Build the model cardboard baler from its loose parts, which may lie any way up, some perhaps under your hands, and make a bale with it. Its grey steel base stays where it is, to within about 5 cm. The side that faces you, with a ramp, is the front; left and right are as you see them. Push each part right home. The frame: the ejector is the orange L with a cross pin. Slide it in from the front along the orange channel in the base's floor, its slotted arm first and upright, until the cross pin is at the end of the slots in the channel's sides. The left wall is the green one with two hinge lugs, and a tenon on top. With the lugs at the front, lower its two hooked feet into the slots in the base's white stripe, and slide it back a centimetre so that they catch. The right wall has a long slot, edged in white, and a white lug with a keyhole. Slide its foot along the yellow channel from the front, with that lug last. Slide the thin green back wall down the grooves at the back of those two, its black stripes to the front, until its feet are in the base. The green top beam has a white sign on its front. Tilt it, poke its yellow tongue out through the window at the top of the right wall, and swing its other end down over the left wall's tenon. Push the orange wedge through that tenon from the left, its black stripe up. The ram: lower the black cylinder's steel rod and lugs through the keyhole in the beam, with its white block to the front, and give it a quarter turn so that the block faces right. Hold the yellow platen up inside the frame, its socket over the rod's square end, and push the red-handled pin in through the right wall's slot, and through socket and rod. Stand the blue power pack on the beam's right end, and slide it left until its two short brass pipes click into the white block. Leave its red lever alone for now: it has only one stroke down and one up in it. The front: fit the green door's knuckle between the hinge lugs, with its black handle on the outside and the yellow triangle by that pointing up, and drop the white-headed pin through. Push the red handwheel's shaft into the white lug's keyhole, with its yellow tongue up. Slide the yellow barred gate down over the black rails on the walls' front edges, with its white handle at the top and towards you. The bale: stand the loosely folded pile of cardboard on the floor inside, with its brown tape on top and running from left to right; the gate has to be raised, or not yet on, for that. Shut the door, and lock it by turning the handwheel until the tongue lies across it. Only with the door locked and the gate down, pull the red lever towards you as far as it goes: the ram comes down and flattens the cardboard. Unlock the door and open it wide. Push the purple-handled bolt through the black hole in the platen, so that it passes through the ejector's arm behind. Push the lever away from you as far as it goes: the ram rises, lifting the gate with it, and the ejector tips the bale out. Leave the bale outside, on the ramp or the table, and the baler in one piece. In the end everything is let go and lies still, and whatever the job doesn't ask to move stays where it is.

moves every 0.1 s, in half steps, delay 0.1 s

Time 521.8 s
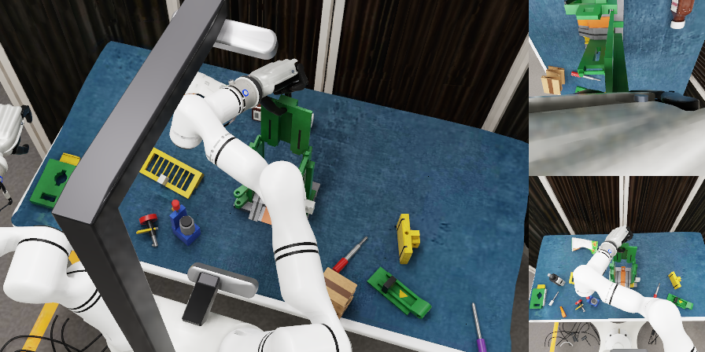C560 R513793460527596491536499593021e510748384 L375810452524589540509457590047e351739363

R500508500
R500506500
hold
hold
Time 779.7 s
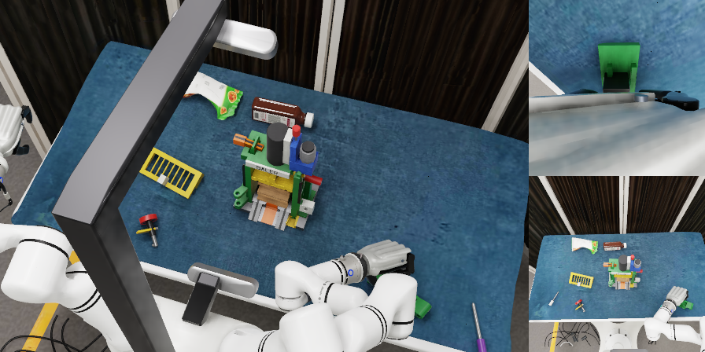C560 R571864392519597482570499572045e560799351 L375809452524589540508457590047e353737369

R502516496
R502516496
R502516496
R502516496
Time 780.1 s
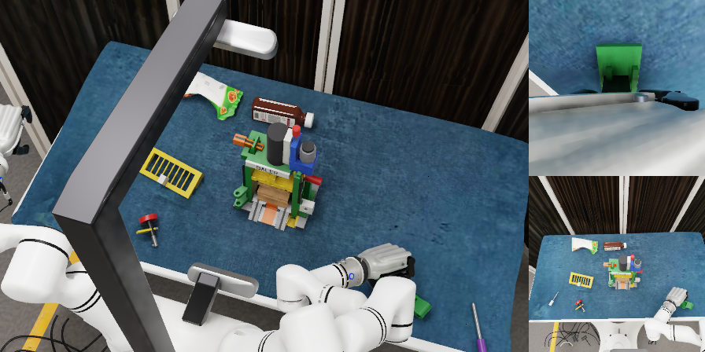C560 R572867391519597482570499572045e559800350 L375809452524589540508457590047e353737369

R500510496500500498461
R500504498500500500461
R500502500500500500482
R500502500500500500483
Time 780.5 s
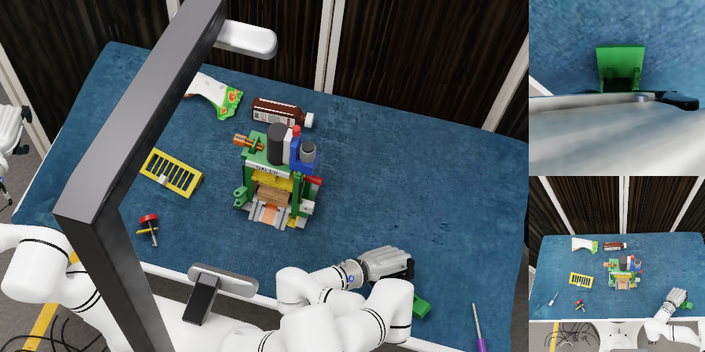C560 R572868391520596482570499572031e559801349 L375809452524589540508457590047e353737369

R500500500500500500483
hold
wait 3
R498472500
R500444500
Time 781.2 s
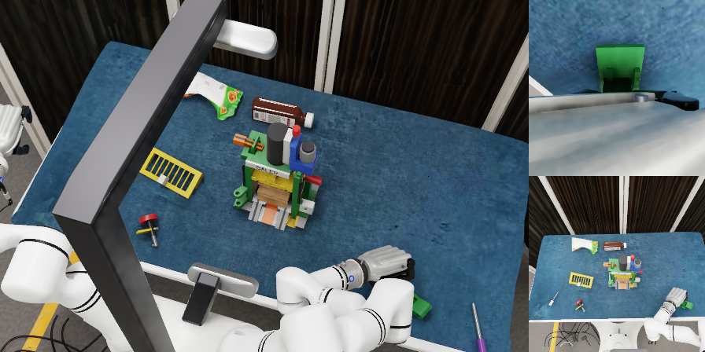C560 R572868391520596482570499572031e560800349 L375809452524589540508457590047e353737369

R536432499493492489490
R567440494484482480490
R579454491482480480490
R575466493481482484490
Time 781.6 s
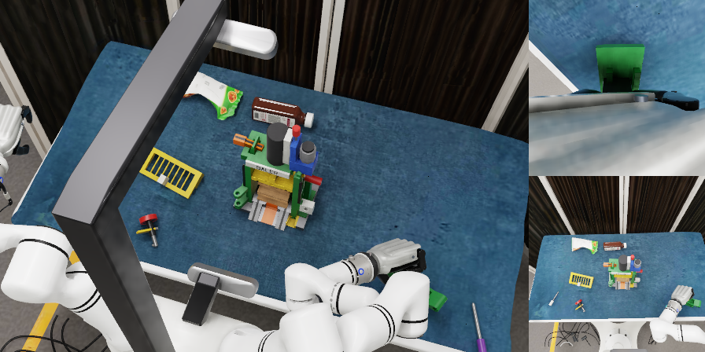C560 R579857390528593477563500577031e566793349 L375809452524589540508457590047e353737369

R569472492483484486490
R565470494481480484490
R563470494480474482490
R553470497480470482490
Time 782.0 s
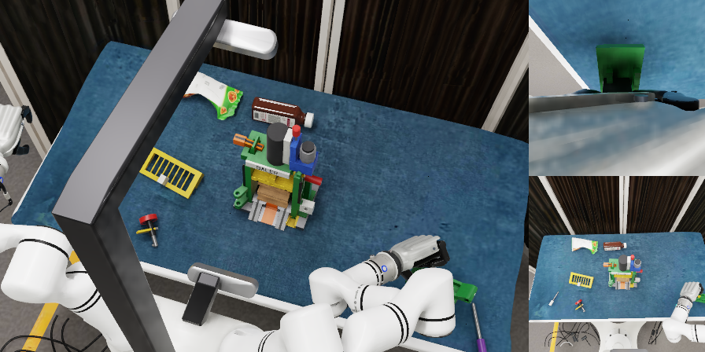C560 R591851389541586470552505585031e574782347 L375809452524589540508457590047e353737369

R542470498480468482490
R528472501482468482490
R520474504484468480490
R507476507486466483490
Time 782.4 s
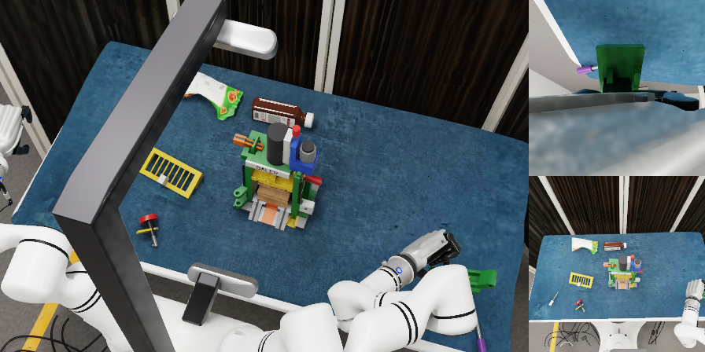C560 R598846388558576469533512594031e579772344 L375809452524589540508457590047e353737369

R501476508486464483490
R495476508486464481490
R489478507486464481490
R483480508488466483490
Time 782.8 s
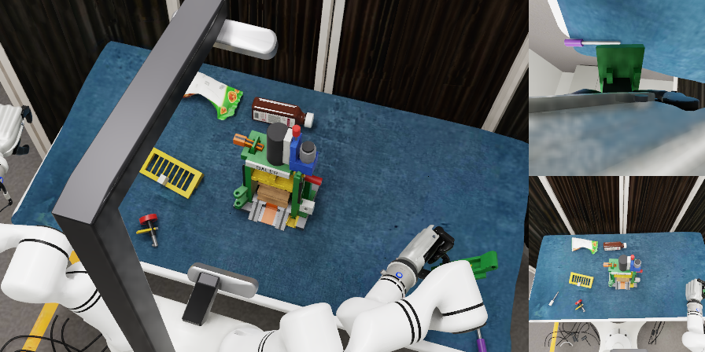C560 R598842390573565478511520597031e580767343 L375809452524589540508457590047e353737369

R481480510490466483490
R477482512490464481490
R473482512488464481490
R469484511490464481490
